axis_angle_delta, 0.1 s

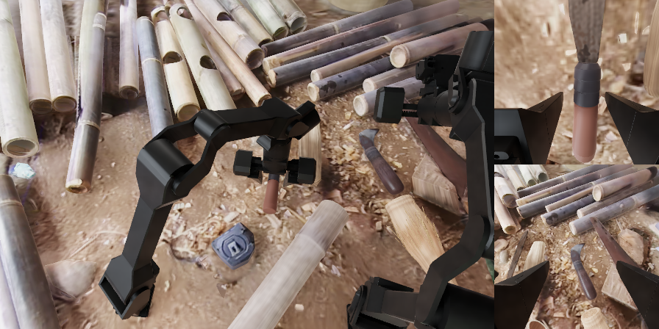R 359 -291 249, 69 -1 -73, 0 -100 1, 86. L 303 -33 16, 1 0 -100, -5 -100 0, 53. Camera -112 -13 726, 54 6 -84, 10 -100 0

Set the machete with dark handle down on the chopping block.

right position: 0.0 0.0 0.0; rotation: -0.66 0.06 0.75 0.1; gripper: 8.6
left position: 0.0 0.0 0.8; rotation: -0.63 -0.77 -0.02 0.2; gripper: 5.2
